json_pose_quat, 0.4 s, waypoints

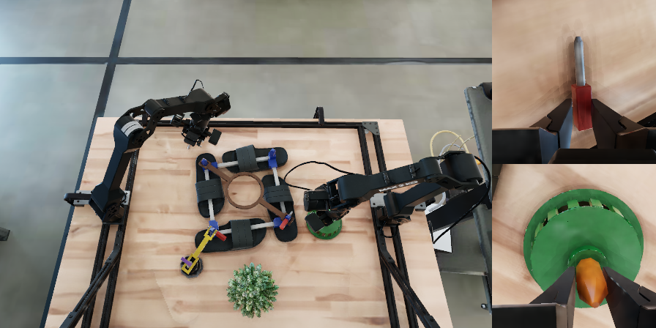R -14 -252 60, 0 0 -100, 53 -85 0, 19. L 308 220 20, 8 34 -94, 29 89 34, 13. Camera -294 14 1054, 43 0 -90, 1 -100 0
{"right": {"position": [-0.014, -0.252, 0.060], "rotation": [0.001, 0.961, 0.275, -0.002], "gripper": 0.019}, "left": {"position": [0.308, 0.220, 0.020], "rotation": [0.013, 0.151, 0.973, 0.175], "gripper": 0.013}}

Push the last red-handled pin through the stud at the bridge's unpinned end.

{"right": {"position": [-0.013, -0.253, 0.087], "rotation": [0.003, 0.962, 0.275, -0.003], "gripper": 0.000}, "left": {"position": [0.308, 0.220, 0.048], "rotation": [0.014, 0.151, 0.973, 0.174], "gripper": 0.000}}
